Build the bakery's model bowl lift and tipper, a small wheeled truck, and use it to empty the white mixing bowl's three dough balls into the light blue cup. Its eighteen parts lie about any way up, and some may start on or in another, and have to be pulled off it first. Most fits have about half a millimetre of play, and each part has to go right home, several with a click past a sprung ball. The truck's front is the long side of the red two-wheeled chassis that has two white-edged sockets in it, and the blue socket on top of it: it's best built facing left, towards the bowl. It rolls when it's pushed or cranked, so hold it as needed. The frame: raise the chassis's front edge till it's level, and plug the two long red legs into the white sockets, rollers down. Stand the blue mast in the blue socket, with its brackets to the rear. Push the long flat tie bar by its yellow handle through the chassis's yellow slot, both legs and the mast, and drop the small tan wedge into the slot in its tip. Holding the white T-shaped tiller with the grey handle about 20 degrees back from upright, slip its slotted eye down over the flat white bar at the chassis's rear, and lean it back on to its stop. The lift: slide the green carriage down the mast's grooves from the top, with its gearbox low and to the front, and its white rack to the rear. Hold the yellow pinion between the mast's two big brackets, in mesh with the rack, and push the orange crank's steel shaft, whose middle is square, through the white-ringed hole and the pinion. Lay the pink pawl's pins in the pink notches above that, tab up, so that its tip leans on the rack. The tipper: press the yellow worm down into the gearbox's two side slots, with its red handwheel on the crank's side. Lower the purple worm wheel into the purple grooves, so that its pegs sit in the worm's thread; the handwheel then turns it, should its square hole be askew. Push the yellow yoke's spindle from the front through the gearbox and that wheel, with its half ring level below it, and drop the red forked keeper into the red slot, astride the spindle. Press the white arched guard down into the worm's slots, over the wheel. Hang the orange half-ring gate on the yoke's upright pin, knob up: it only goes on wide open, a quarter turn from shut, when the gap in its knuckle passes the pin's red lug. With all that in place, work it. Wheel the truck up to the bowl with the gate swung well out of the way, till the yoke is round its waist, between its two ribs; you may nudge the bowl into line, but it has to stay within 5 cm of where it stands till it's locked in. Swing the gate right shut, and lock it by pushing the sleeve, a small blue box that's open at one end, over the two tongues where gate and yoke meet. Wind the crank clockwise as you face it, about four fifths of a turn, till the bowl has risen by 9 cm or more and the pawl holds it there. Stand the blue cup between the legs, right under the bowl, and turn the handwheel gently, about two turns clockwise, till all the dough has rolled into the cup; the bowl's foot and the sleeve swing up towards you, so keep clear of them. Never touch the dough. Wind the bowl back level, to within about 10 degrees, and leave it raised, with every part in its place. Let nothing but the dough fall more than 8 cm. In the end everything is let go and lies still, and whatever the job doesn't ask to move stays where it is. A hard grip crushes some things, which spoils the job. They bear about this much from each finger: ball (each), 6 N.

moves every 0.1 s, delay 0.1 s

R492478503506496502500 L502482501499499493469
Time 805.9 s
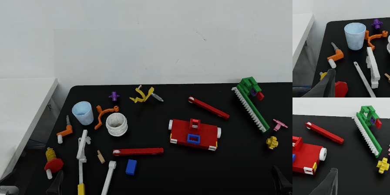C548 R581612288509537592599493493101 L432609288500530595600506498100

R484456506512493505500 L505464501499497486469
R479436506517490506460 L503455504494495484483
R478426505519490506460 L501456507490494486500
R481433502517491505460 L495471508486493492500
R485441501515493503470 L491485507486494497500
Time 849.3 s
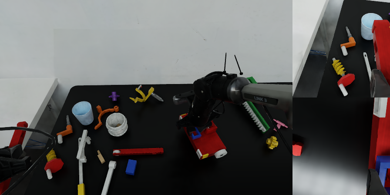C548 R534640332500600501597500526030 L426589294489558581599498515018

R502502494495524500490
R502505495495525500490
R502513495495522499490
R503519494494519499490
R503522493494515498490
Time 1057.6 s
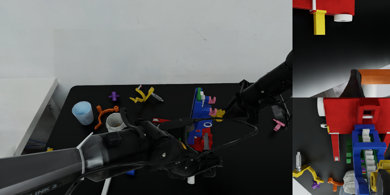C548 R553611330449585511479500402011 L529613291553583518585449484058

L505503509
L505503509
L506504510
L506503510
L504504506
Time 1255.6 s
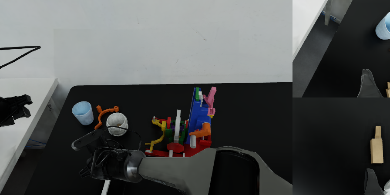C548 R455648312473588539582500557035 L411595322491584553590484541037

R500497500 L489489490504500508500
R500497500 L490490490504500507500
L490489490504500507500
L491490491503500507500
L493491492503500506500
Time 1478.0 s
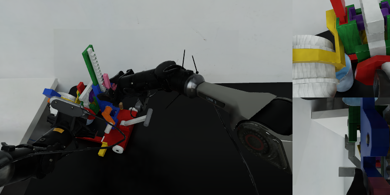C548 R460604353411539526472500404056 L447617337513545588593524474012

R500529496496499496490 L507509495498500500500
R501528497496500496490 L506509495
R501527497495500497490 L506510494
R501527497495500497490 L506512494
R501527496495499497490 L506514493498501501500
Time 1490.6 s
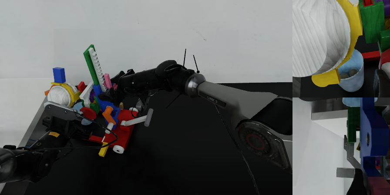C548 R461604353412539525472500404056 L440621339512541591594524477012

R499524496497499496490 L502528492492502502500
R500524497497499496490 L504528492492502502500
R500524497497499496490 L505527492492502502500
R499524496497499497490 L507526491493502503500
R499524497497499497490 L509525491493502502500
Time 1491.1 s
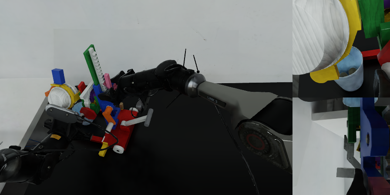C548 R461604353412539526472500404056 L441624339512540591594524477012

R500524497497499496490 L511524491493502502500
R500524496497499496490 L513522492493503502500
R500524497497499497490 L515521491494503502500
R499524497497499497490 L517519491494503502500
R499524496497499496490 L518517491494504501500
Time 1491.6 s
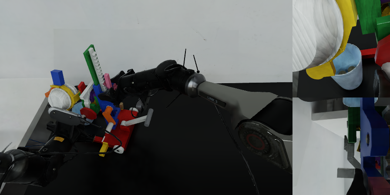C548 R461604353412539525472500404056 L441625339510539592595525479012

R499524496497499497490 L520516492494505501500
R499524496497499497490 L519515492494505501500
R499524496497499497490 L520512492495505501500
R499524496497499497490 L521510492495506501500
R498524496497499497490 L519509493495506500500
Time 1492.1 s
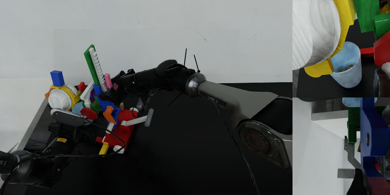C548 R462604353412539525473500404056 L442626338507539592595525482012

R498524496497500497490 L517509493495506500500
R498524496497500497490 L517509493495506500500
R498524496497500497490 L517509493495506501500
R498524496497500497490 L517509493495506501500
R498524496497500497490 L517509493495506501500
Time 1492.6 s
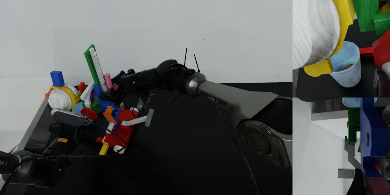C548 R462604353412540525473500404056 L443626338507539592595525483012

R498524496497500497490 L517509493495507500500
R498524496497500497490 L517509493495507500500
R498524496497500497490 L516509493495507500500
R498524496497500497490 L516509493495507501500
R498524496497500497490 L516509493495507501500
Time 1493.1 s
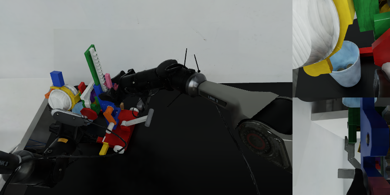C548 R462604353412540525473500404056 L443626338506540592595524483012

R498524496497500497490 L513520490490509503500
R498524496497500497490 L510531486485512505500
R498524496497500497490 L513532485486512505500
R498524496497500497490 L515530485488510505500
R499524496497499497490 L514527486490507504500
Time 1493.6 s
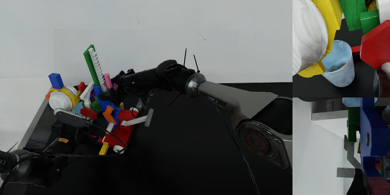C548 R461604353412539525473500404056 L445627337512542590594525475012

R499524496497499497490 L514526487491506504500
R499524496497499497490 L515523487491505504500
R499524496497499497490 L517521488492505504500
R499524496497499497490 L518519488492505504500
R499524496497499497490 L518517489493506504500
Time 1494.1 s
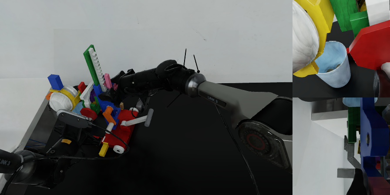C548 R461604353412539525472500404056 L447628337512541590594525476012

R499524496497499497490 L519515489493506503500
R499524496497499497490 L519513490494506502500
R499524496497499497490 L520510491494506502500
R499524496497499497490 L519507491494506502500
R499524496497499497490 L517506491494505502500
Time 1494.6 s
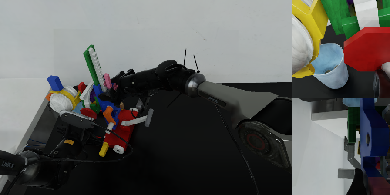C548 R461604353412539525472500404056 L449627337511541591594525477012

R499524496497499497490 L514505492494505502500
R499524496497499497490 L510510492493504503500
R499524496497499497490 L507513492492504503500
R499524496497499497490 L506515492492504503500
R499524496497499497490 L506515493492504503500
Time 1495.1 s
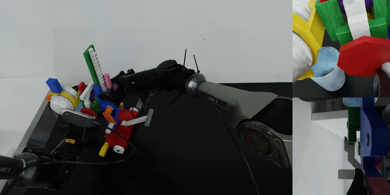C548 R461604353412539525472500404056 L451625336512540591594524477012

R499524496497499497490 L506515493492504503500
R499524496497499497490 L506515492492504503500
R499524496497499497490 L506515492492504503500
R499524496497499497490 L506515493492504503500
R499524496497499497490 L506515493493504503500
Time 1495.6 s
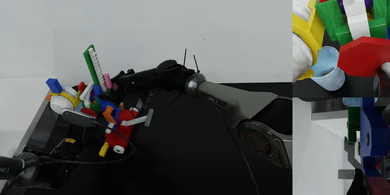C548 R461604353412539525472500404056 L451625336512541590594524477012

R499524496497499497490 L505514493494503503500
R499524496497499497490 L505514493494503503500
R499524496497499497490 L505505494496503501500
R499524496497499497490 L505497495499503500500
R499524496497499497490 L505492496500502500500
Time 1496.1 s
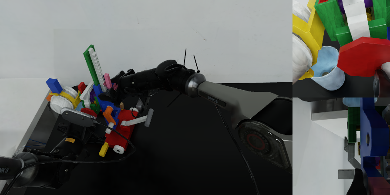C548 R461604353412539525473500404056 L451624336512542590594524476012

R499524496497499497490 L504489497501501500500
R499524496497499497490 L502489497
R499524497497499497490 L501490497499500500500
R499524497497499497490 L498492497
R499524497497499497490 L496492498
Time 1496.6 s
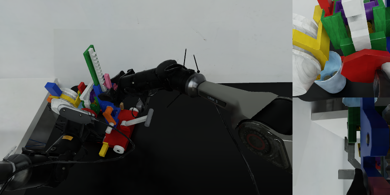C548 R461604353412539525473500404056 L451620336512541590594524477012

R499524497497500497490 L494494498499500500500
R499524497497500497490 L493495498
R499524497497500497490 L492498497498500500500
R499524497497500497490 L490499497497499500500
R499524497497500497490 L489502497496499500500
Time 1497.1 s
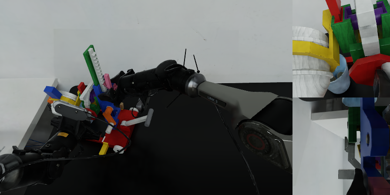C548 R461604353412539525473500404056 L449618336512542590594524477012

R500524497497500497490 L488505496496499500500
R500524497497500497490 L487508496495499500500
R500524497497499497490 L486510495495499500500
R500524497497499497490 L486513494494499500500
R500524497496499497490 L486516494493499500500
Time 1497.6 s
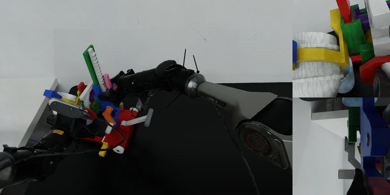C548 R461604353412539525473500404056 L446617337513543590594524475012

R500524497497499497490 L487519493492499501500
R500524498497500497490 L487521492492499501500
R500524498497500497490 L489522492492499501500
R500524497497499497490 L490524491493499501500
R500524497496499497490 L492526491493499501500
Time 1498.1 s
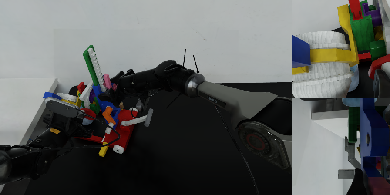C548 R461604353412539525473500404056 L443618338513544589594524474012

R500524497496499497490 L493525491493499501500
R500524497497499497490 L496522490493500501500
R500524498497500497490 L499519490494500501500
R500524498497500497490 L499518490494500500500
R500524497497499497490 L499519490494500500500
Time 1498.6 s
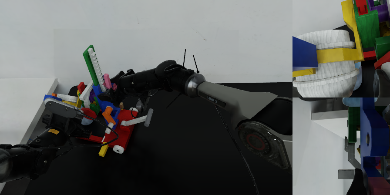C548 R461604353412539525472500404056 L442619338513544589594524475012

R500524497497499497490 L499519490494500500500
R500524497497499497490 L499518490494500501500
R500524497497499497490 L499518490494500501500
R500524497497499497490 L499518490494500501500
R500524497497499497490 L499517490494500501500
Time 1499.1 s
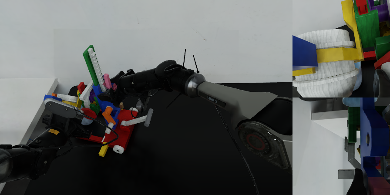C548 R461604353412539525472500404056 L442619338513543589594524475012

R500524497497499497490 L499516490494500501500
R500524497497499497490 L499515491494500501500
R500524497497499497490 L499514491495500501500
R500524497497499497490 L500512493495500501500
R500524497497499497490 L500510493496501501500
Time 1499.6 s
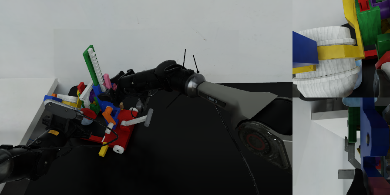C548 R461604353412539525473500404056 L441620338512544589594523476012

R500524497496500497490 L501509494496501501500
R500524497497500497490 L501509494496501501500
R500524497496499497490 L501509494496501501500
R500524497496499497490 L501509494496501501500
R500524497496499497490 L497511496498499500500
R500523498497500497490 L494513498499497499500
R500524498497500497490 L495518497498498500500
R500524498497500497490 L496520495497499500500
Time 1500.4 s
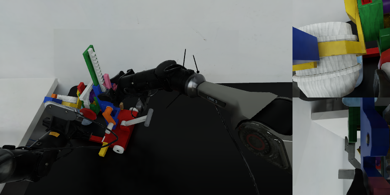C548 R461604353412539525473500404056 L441622338512544589594523476012

R500524497496500497490 L498517495
R501524498496500497490 L499513496499501501500
R501524498496500497490 L501512497
R501524498496500497490 L502511497499500501500
R501524498496500497490 L504510497500500501500
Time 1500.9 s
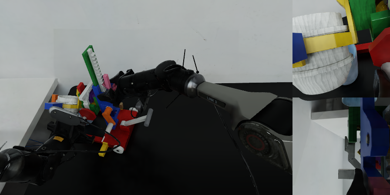C548 R461604353412539525473501404056 L442627338514544589594523474012

R501524498496500497490 L506509497
R501524498496500497490 L508507498500500502500
R501524498496499497490 L509506498500500502500
R501524498496499497490 L509503499501500501500
R501524498496500497490 L510501499
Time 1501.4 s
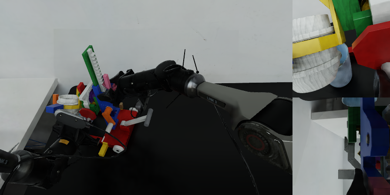C548 R461604353412539525473501404056 L446628337514541590594524475012

R502524499496500497490 L511499499501500500500
R501524499496500497490 L511497500
R501524498496500497490 L512494500501500500500
R501524499496500497490 L513491500502500500500
R501524499496500497490 L512488500
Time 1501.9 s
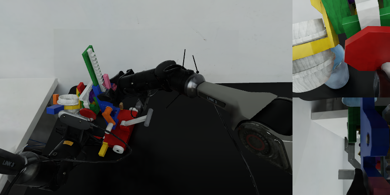C548 R461604353412539525473501404056 L448627337511540591594525477012

R501524498496500497490 L511485500501500498500
R501524498496500497490 L507488501
R500524498496500497490 L502492501500500498500
R500524498496500497490 L502494502
R500524498496500497490 L502494502
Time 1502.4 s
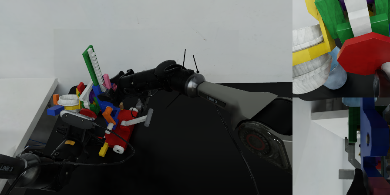C548 R461604353412539525473501404056 L450626336511540591594525477012

R501524498496500497490 L502494502
R501524498496500497490 L502494502
R500524498496500497490 L502494502
R500524498496500497490 L502494502
R500524498496500497490 L502494502
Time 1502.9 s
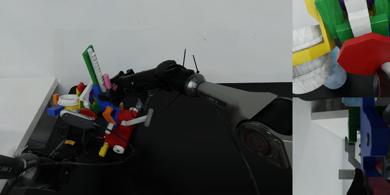C548 R461604353412539525473501404056 L450626336511540591594525477012

R501524498496500497490 L502494502
R501524498496500497490 L504484507504500497500
R500524498496500497490 L506473511508500496500
R500524498496500497490 L506468511509499496500
R501524498496500497490 L506465511510499496500
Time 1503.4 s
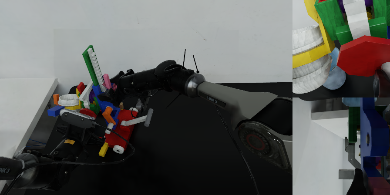C548 R461604353412539525473501404056 L450625336512540591594524477012

R501524498496500497490 L504465511509498497500
R500524497496500497490 L502464511509498497500
R500524498496500497490 L499465512509498497500
R500524497496500497490 L497465512509497496500
R500524497496500497490 L494466512508497496500
